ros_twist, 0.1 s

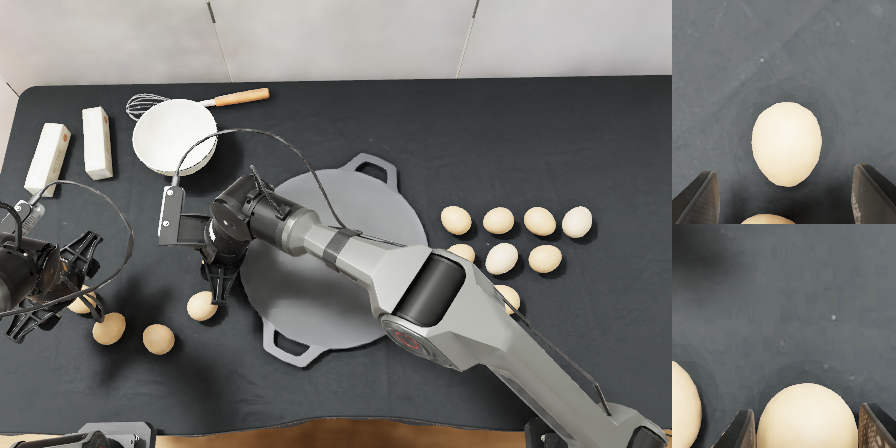R 285 189 27, 0 34 -94, 100 -2 -1, 41. L 227 383 79, 13 22 -97, 85 -52 0, 56. Camera -2 -8 866, 38 2 -92, -1 -100 -2

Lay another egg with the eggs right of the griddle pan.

right_twist: {linear: {x: 0.008, y: -0.104, z: 0.136}, angular: {x: -0.05, y: 0.04, z: 0.02}}
right_gripper: {position: 0.035}
left_twist: {linear: {x: 0.000, y: 0.000, z: 0.000}, angular: {x: 0.00, y: 0.00, z: 0.00}}
left_gripper: {position: 0.057}
